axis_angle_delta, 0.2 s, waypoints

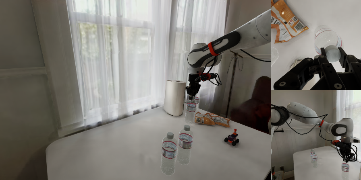R 639 -166 217, 0 1 -100, 0 100 1, 27. Camera 176 628 536, 78 -55 -29, -58 -82 -1

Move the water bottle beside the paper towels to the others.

position: -3.6 4.2 1.1; rotation: -0.38 0.69 -0.62 0.3; gripper: 0.0
